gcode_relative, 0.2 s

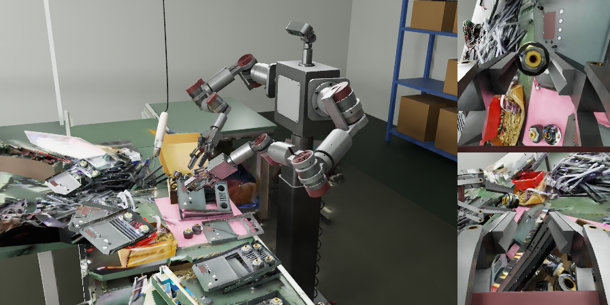R 458 17 172, 61 64 -46, 55 -77 -34, 42. L 510 147 142, 62 -49 -61, -76 -18 -62, 37. Camera 938 1738 880, -32 -88 -34, -94 34 0

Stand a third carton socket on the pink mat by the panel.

T1 G91 G1 X-4.4 Y-8.8 Z-7.2 A-0.3 B0.3 C-1.7 S40.6
T2 G91 G1 X1.8 Y6.7 Z-6.8 A1.0 B4.3 C3.0 S0.0
